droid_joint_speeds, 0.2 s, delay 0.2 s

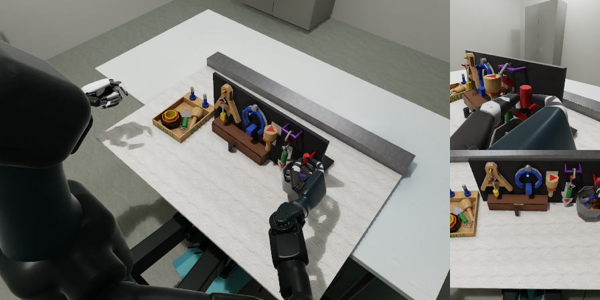R joints -54 -53 63 0 57 7 -43, 599 -217 217, 72 69 1, 69 -72 1, 15, tips -7 76 198, 0 110 196, -12 80 139, -35 88 135, -57 99 133. L joints -3 50 22 -5 -31 -11 -33, 376 350 257, 15 -99 -1, 98 14 16, 34, tips -16 79 183, -7 166 173, 5 111 123, 28 117 119, 51 127 115. Camera 28 -422 942, 47 43 -77, 67 -74 0

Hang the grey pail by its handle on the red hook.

[0.02, 0.04, 0.02, 0.08, -0.03, -0.05, 0.03, 1.00, 0.000, 0.000, 0.000, 0.000, 0.000, 0.000, 0.000, 0.000, 0.000, 0.000, 0.000, 0.000, 0.000, 0.000, 0.000, 0.00, 0.00, 0.00, 0.00, 0.00, 0.00, 0.00, 0.58, 0.000, 0.000, 0.000, 0.000, 0.000, 0.000, 0.000, 0.000, 0.000, 0.000, 0.000, 0.000, 0.000, 0.000, 0.000]
